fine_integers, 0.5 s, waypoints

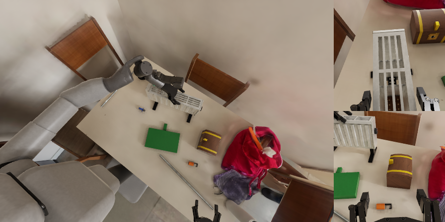R 256 -432 266, 88 38 -29, 41 -91 3, 72. L 609 -71 215, 21 -74 -64, -96 -27 -1, 70. Camera 353 -161 871, 22 16 -96, 58 -81 0
25628,-43174,26593,-22991,-5148,-17182,7240,60875,-7095,21471,19558,-14945,9217,7005

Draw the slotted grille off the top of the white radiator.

25628,-43174,26593,-22991,-5148,-17182,7240,60892,-7076,21420,19464,-14918,9158,2052
